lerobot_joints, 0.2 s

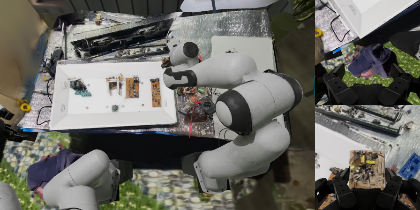R joints 0 14 15 -136 -1 174 -52, 581 -126 144, 39 16 -91, 39 -92 0, 66. L joints 33 -44 19 -152 13 112 32, 199 576 318, 4 3 -100, -57 -82 -5, 85. Camera 15 -3 1059, 32 -3 -95, -9 -100 0
{"right_j1.pos": 0.2, "right_j2.pos": 13.6, "right_j3.pos": 15.5, "right_j4.pos": -135.9, "right_j5.pos": -1.4, "right_j6.pos": 173.6, "right_j7.pos": -52.2, "right_grip.pos": 78, "left_j1.pos": 32.5, "left_j2.pos": -44.1, "left_j3.pos": 19.1, "left_j4.pos": -151.8, "left_j5.pos": 13.5, "left_j6.pos": 111.7, "left_j7.pos": 31.9, "left_grip.pos": 100}

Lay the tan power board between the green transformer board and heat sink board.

{"right_j1.pos": 1.2, "right_j2.pos": 18.7, "right_j3.pos": 19.6, "right_j4.pos": -128.7, "right_j5.pos": -2.6, "right_j6.pos": 170.3, "right_j7.pos": -56.3, "right_grip.pos": 31, "left_j1.pos": 32.5, "left_j2.pos": -44.1, "left_j3.pos": 19.1, "left_j4.pos": -151.8, "left_j5.pos": 13.5, "left_j6.pos": 111.7, "left_j7.pos": 31.9, "left_grip.pos": 100}
